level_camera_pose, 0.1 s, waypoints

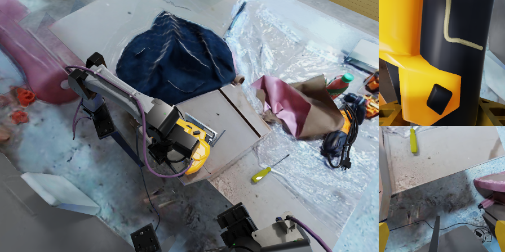R 135 460 -33, 42 88 21, 47 -1 -88, 93. L -82 654 215, -8 100 -6, -73 -10 -68, 49. Camera 776, 0 89 45, 100 0 0
R534615242542588521547499412093 L480663304492600494427490432049

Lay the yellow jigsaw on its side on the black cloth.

L482655306500600498426498433009
